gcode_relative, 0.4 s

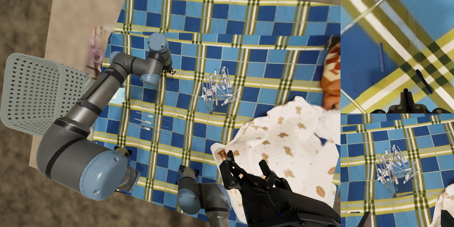R 370 -318 438, 51 -2 -86, -3 -100 0, 88. L 682 44 39, -1 0 -100, 53 85 -1, 5. Camera 465 -113 781, -7 11 -99, 23 -97 -12

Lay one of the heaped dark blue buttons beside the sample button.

T1 G91 G1 X0.0 Y0.0 Z0.0 A0.0 B0.0 C0.0 S87.6
T2 G91 G1 X1.1 Y-0.4 Z1.7 A0.0 B0.0 C0.0 S0.5
